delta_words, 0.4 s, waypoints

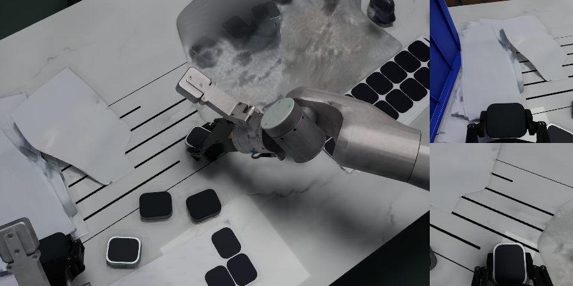R -22 830 413, -54 77 33, 51 -1 86, 47. L -256 770 186, -34 60 72, 90 0 43, 58. Camera 864, 0 90 44, 100 0 0

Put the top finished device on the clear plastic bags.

R left 2 down 8 away 1 tipleft 1 close 45 L right 0 tipaway 0 close 41
